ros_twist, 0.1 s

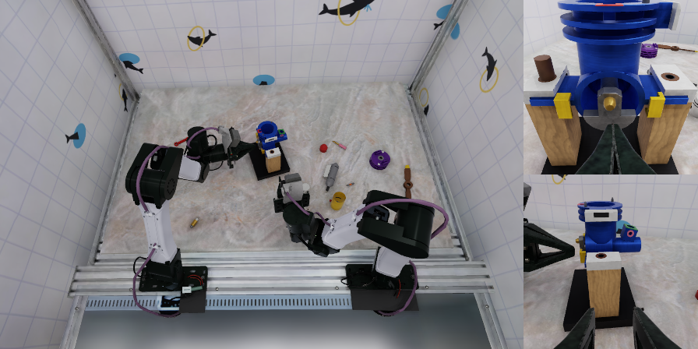R 261 -32 138, 98 19 -11, 19 -98 1, 26. L 404 72 109, 27 -96 -12, -96 -27 1, 0. Camera -174 2 945, 49 4 -87, 0 -100 -4

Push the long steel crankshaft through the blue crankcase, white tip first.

right_twist: {linear: {x: 0.000, y: 0.000, z: 0.000}, angular: {x: 0.00, y: 0.00, z: 0.00}}
right_gripper: {position: 0.025}
left_twist: {linear: {x: 0.017, y: -0.014, z: 0.004}, angular: {x: 0.00, y: 0.00, z: 0.00}}
left_gripper: {position: 0.000}
